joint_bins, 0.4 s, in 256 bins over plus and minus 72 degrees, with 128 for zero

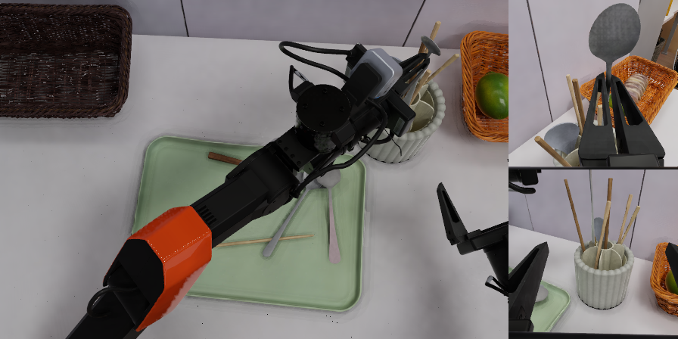R joints 6 76 -12 -71 15 0, 314 -249 235, 92 38 7, 38 -93 1, 96. L joints -50 137 -128 -13 0 0, 445 -167 292, 66 -75 1, -75 -66 3, 5. Camera 71 27 925, 33 2 -94, 5 -100 0

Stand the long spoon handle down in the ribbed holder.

128 128 128 128 128 128 254 128 124 144 115 128 128 0
